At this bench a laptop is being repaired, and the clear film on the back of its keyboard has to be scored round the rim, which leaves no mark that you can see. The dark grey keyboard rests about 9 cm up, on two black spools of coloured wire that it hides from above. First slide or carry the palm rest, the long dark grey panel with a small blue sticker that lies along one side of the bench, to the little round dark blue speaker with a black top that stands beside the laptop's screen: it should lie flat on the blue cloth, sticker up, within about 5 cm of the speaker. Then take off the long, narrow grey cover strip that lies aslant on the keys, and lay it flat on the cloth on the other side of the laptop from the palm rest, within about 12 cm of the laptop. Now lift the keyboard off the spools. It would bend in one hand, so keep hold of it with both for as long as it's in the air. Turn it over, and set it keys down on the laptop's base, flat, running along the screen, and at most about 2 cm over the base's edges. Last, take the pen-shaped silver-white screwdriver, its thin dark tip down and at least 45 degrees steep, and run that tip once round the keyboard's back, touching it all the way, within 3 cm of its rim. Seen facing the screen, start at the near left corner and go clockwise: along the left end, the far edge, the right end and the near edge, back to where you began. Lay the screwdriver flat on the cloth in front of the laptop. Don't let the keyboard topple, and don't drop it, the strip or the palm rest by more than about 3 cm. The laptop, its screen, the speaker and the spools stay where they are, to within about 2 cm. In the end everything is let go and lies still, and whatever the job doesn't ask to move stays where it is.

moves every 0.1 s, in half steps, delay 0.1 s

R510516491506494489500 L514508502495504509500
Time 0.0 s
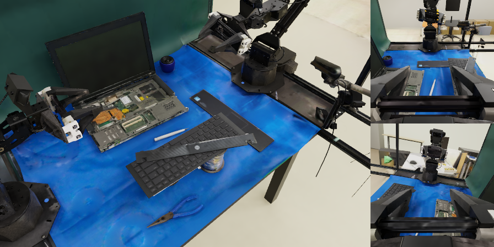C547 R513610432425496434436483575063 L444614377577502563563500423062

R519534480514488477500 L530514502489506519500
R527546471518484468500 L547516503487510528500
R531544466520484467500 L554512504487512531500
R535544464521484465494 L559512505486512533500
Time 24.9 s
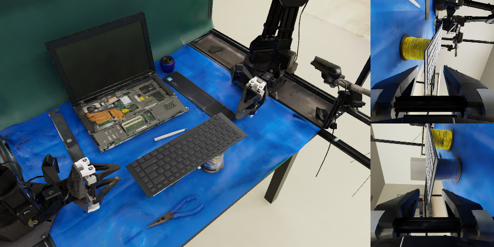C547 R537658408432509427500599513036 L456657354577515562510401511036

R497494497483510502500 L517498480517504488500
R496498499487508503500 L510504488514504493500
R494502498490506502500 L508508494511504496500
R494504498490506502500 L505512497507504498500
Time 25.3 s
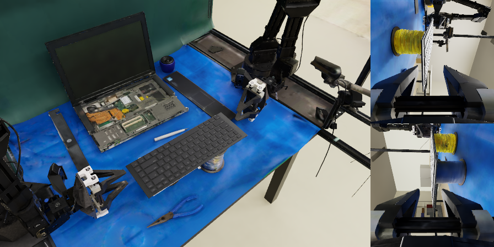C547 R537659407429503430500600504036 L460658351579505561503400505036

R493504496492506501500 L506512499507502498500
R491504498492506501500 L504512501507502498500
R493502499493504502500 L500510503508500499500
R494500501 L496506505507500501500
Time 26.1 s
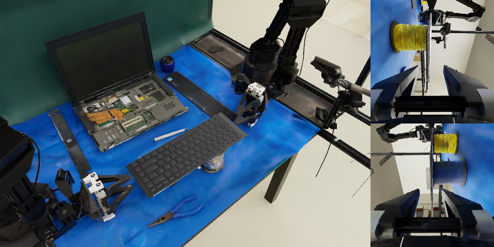C547 R536660405427499432501600498036 L463660350580501560500400502036

R496498505 L492500504
R497498503 L492500504
L493500502
L496500502
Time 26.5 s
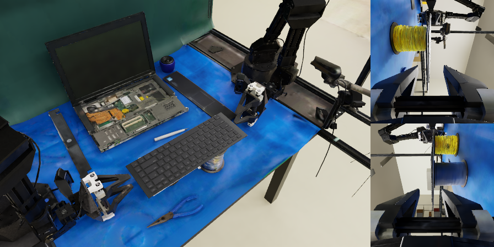C547 R536660406427499432500600498036 L462660350580500560500400501036

hold
hold
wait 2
R486500488 L515500510
R475502480 L526502519
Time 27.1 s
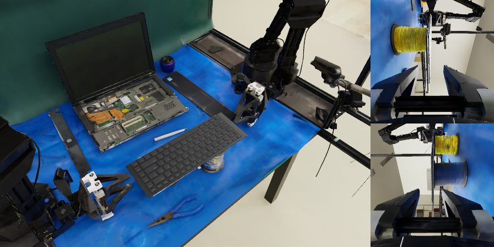C547 R535660406427499432500600498036 L462660350580501560501400501036

R477500481 L525500520
R481500479498500499494 L527498517498498499493
R485500477500498500494 L528498513498500499493
R485498477 L527496515
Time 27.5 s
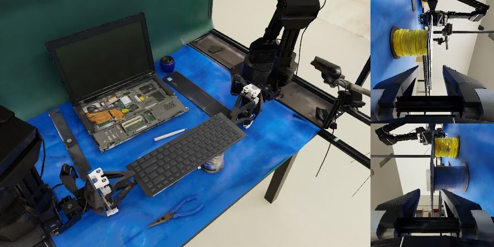C547 R531660403426499432500600499031 L465661354580502560503400500030

R485500480 L524496512
R490500481 L522494511
R494498485 L519494505
R493500486 L518494507
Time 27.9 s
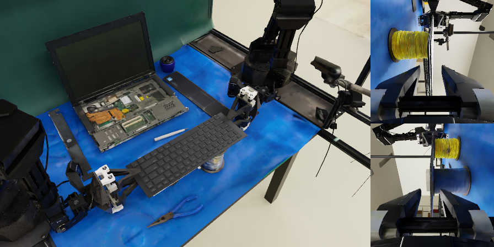C547 R529660401426499433500600499030 L468661356580502560503400500029

R494500485 L519494505
R490500484 L521494509
R493500486 L516494508
R498500490498500499470 L512494505498500496470
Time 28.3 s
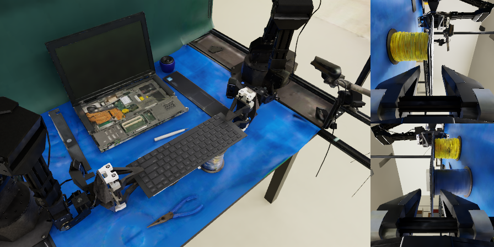C547 R527660400426499433500600499030 L470661357580502560503400500029

R501500493498500499470 L510492501499500494470
R501500493498498499484 L510492501499500494484
R502500491 L510494501
R501500493 L510492501
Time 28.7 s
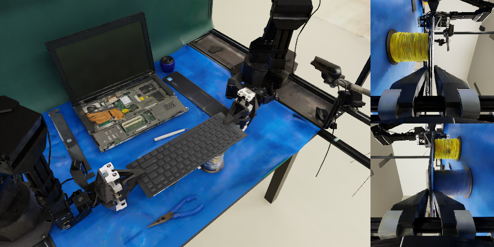C547 R527660399426499432500600499005 L470661357580502560503400500004

R499500494 L506494502
L507494501
L506494502
L506496502
L507496501
L507494501
L506494502
R498500496 L506496502
L507494501
R498488499502502501504 L506482499501498498504
R500474500 L503470500
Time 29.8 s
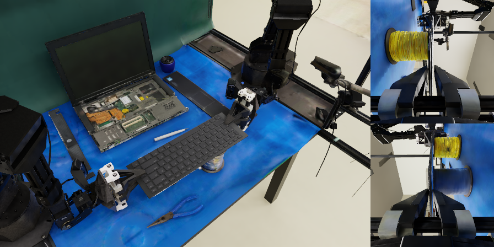C547 R528660399427500432500600500005 L470661357580502559503400500005

R499458502505502504500 L500454503507498501500
R496452505509500508500 L498450506512498505500
R491456511517502514500 L494454511517498511500
R488460514523502519500 L487460515523498516500
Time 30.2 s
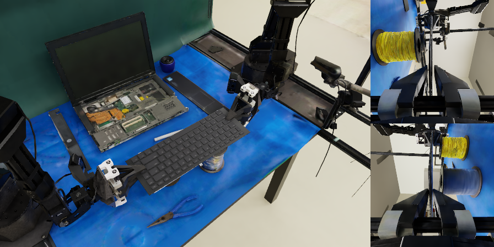C547 R528654399427500432496600504005 L471654357580501560505400494005

R483464517529502521500 L485462521529498521500
R481464520532502524500 L484464523532500524500
R478470523534502525500 L481470526532500524500
R477476525535502524500 L478476526534500525500
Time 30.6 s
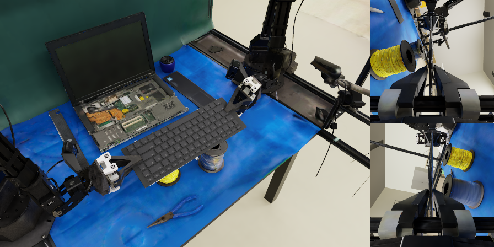C547 R526647402426502433480595525005 L468647360580500560521406473005

R474478528535502524500 L476480529534500525500
R473478532534500525500 L475480534534500525500
R471480535534500525500 L473480535534500525500
R469480534534500525500 L473480535534500525500
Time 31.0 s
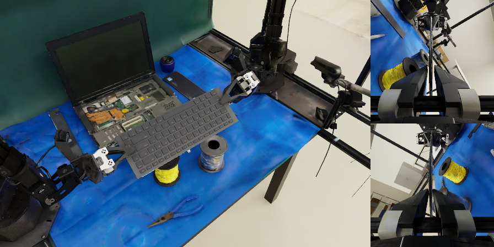C547 R522644406425505434467584543005 L464643365580500560533417456005

R468486536535502527500 L469486537534500525500
R468490536535502527500 L468490538535500527500
R465492539536500525500 L468492541535502527500
R465492539536500525500 L468494541535502527500
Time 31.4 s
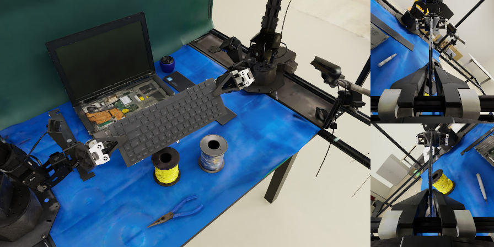C547 R516641413424507436455566560005 L458640371580500561546435440005

R464492540536500525500 L468494541535502527500
R464492540535500527500 L468494541535502527500
R464496540535500527500 L466498544535502527500
R461502541536500525500 L464504543535502527500
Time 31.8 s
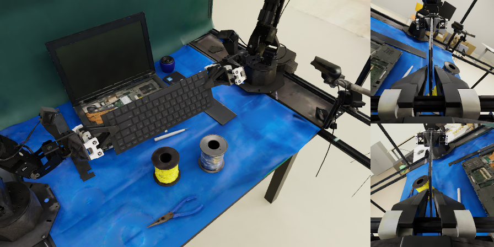C547 R510640420422509438447544573005 L452639379580499560554458428005

R461502541536500525500 L464506543535502527500
R463504542536500525500 L466508544537504528500
R461506543536500525500 L466508547535504527500
R463506545536500525500 L465508549535504527500
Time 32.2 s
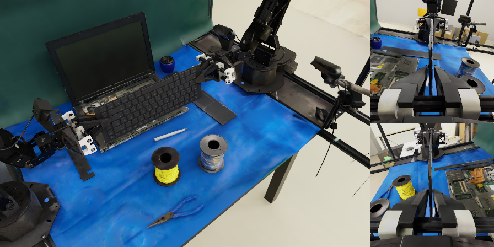C547 R503641428420510441443517580005 L445639387580498560559485421005

R463512542536498525500 L465512549535502527500
R463516542535498524500 L465516549535502527500
R463518542535500524500 L466518547534502525500
R462518539535500524500 L465518549534502525500
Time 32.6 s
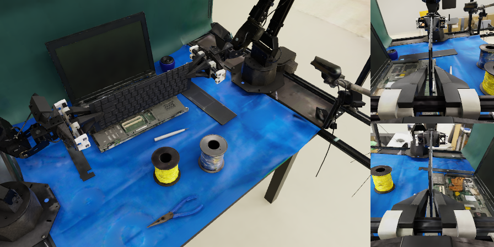C547 R496643437418510444443485581005 L438642396581499559558517420005

R462518539535500524500 L463518547534502525500
R460518539532500524500 L462518549532502524500
R461516538533498522500 L463518547532504524500
R462516536533496522500 L464518546534504525500
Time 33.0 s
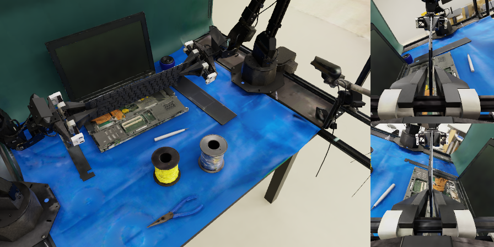C547 R491646443417510446447461575005 L432644402582499558553541426005

R463518535536492519500 L467520543532508527500
R465520533536490519500 L468522541531510528500
R467520530538488516500 L470524540527514530500
R470520527538486514500 L472524537526514532500
